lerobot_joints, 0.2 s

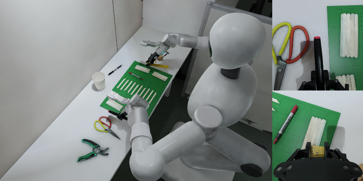R joints 44 49 -45 -97 84 64 -26, 525 -223 62, 49 21 -85, 39 -92 -1, 27. L joints -88 63 107 -118 -133 14 60, 447 246 63, 50 5 -86, 10 -99 1, 15. Camera 35 721 1131, 32 -51 -80, -85 -53 0
{"right_j1.pos": 43.5, "right_j2.pos": 48.5, "right_j3.pos": -45.1, "right_j4.pos": -96.8, "right_j5.pos": 84.1, "right_j6.pos": 64.4, "right_j7.pos": -25.5, "right_grip.pos": 38, "left_j1.pos": -88.5, "left_j2.pos": 62.5, "left_j3.pos": 107.4, "left_j4.pos": -117.6, "left_j5.pos": -133.2, "left_j6.pos": 14.0, "left_j7.pos": 60.3, "left_grip.pos": 21}

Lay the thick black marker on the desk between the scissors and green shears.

{"right_j1.pos": 44.8, "right_j2.pos": 45.1, "right_j3.pos": -43.2, "right_j4.pos": -90.5, "right_j5.pos": 88.9, "right_j6.pos": 63.7, "right_j7.pos": -34.1, "right_grip.pos": 21, "left_j1.pos": -87.6, "left_j2.pos": 72.4, "left_j3.pos": 106.1, "left_j4.pos": -114.2, "left_j5.pos": -128.4, "left_j6.pos": 22.6, "left_j7.pos": 52.4, "left_grip.pos": 0}
